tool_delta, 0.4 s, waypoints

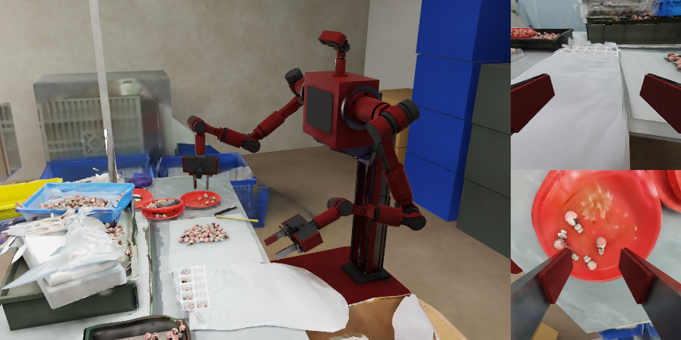R -251 793 1951, -2 100 3, -99 -2 13, 51. L 64 773 1348, -87 37 -33, -35 2 94, 92. Camera 868, 0 34 94, 100 0 0

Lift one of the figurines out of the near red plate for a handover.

R493507524499500488499 L500500500500500500499
